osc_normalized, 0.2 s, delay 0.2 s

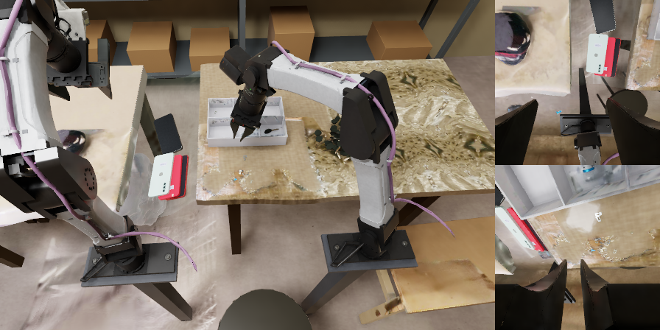R 300 21 112, 19 18 -97, -34 -91 -23, 16. L 278 349 304, 47 2 -88, 2 -100 -1, 87. Camera -240 40 777, 55 -4 -83, -6 -100 1

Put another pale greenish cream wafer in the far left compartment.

[-0.134, -0.039, -0.098, -0.047, 0.071, -0.015, 0.60, 0.000, 0.000, 0.000, 0.000, 0.000, 0.000, -1.00]
